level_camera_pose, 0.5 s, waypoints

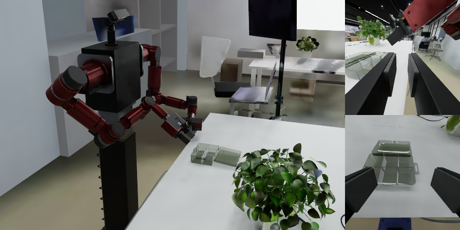R 84 746 1702, 74 61 -28, -32 -5 -95, 78. L 82 771 1861, -14 0 -99, -99 -1 14, 16. Camera 866, 0 34 94, 100 0 0
R521686675574561472468495405078 L521693715486500401401499514016

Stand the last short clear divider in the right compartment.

done
